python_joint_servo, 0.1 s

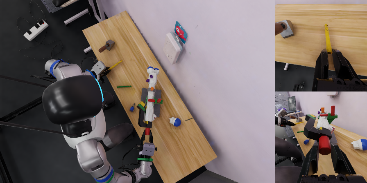R joints -11 -41 45 45 53 -50 60, 214 -109 104, 37 92 -15, 92 -39 -7, 22. L joints 20 39 -43 23 -52 -43 20, 122 287 30, 79 30 -53, 33 -94 -5, 11. Camera 148 -161 1067, 8 26 -96, 95 -30 0
right.servo_j([-0.192, -0.711, 0.791, 0.785, 0.925, -0.876, 1.051])
right.gripper.move(0.022)
left.servo_j([0.350, 0.683, -0.755, 0.407, -0.914, -0.751, 0.356])
left.gripper.move(0.011)

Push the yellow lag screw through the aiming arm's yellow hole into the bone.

right.gripper.move(0.000)
left.servo_j([0.377, 1.013, -0.835, 0.032, -0.776, -0.604, 0.353])
left.gripper.move(0.000)
